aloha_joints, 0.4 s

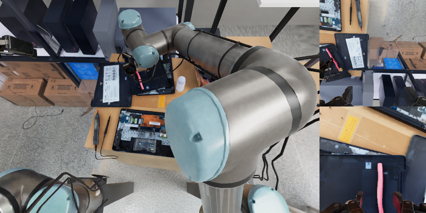R joints 115 -58 87 -119 -90 8, 552 98 73, 0 0 -100, -29 96 0, 56. L joints 73 -127 112 -103 -81 -16, 375 372 420, 48 2 -88, -1 100 2, 88. Camera 76 0 759, 40 0 -92, 0 -100 0
[1.270, -2.211, 1.963, -1.802, -1.408, -0.272, 1.00, 2.008, -1.005, 1.510, -2.074, -1.571, 0.139, 0.64]

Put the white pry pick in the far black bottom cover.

[1.270, -2.211, 1.963, -1.802, -1.408, -0.272, 1.00, 1.990, -1.039, 1.557, -2.089, -1.572, 0.121, 0.64]
